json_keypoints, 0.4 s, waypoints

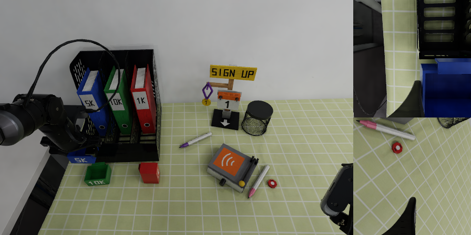R 198 -301 165, 66 -5 -75, 63 -50 59, 83. L 328 315 116, 17 7 -98, 1 -100 -7, 66. Camera 23 24 591, 67 4 -74, 0 -100 -5
{"right": {"points": [118.5, -294.5, 255.0, 165.0, -275.4, 134.5, 230.1, -326.7, 195.4]}, "left": {"points": [307.8, 307.5, 234.2, 327.9, 272.6, 113.3, 327.3, 358.1, 119.0]}}

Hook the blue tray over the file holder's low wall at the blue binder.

{"right": {"points": [118.5, -294.5, 254.9, 165.2, -275.6, 134.6, 229.9, -326.5, 195.2]}, "left": {"points": [312.4, 306.6, 223.0, 332.8, 277.1, 102.5, 332.9, 351.6, 107.4]}}
